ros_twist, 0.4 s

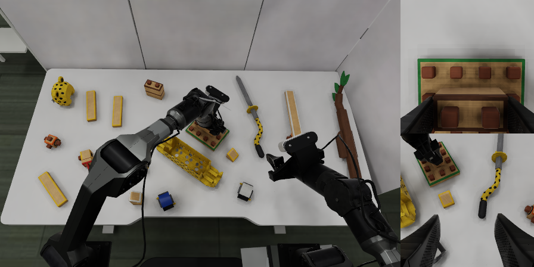R 256 -216 216, 63 31 -71, 43 -90 -1, 51. L 420 -35 61, 22 -15 -96, -58 -82 -1, 63. Camera 4 -2 856, 43 -1 -90, 2 -100 2

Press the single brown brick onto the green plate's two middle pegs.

right_twist: {linear: {x: 0.000, y: 0.000, z: 0.000}, angular: {x: 0.00, y: 0.00, z: 0.00}}
right_gripper: {position: 0.051}
left_twist: {linear: {x: -0.001, y: -0.001, z: -0.008}, angular: {x: 0.00, y: 0.00, z: 0.00}}
left_gripper: {position: 0.023}
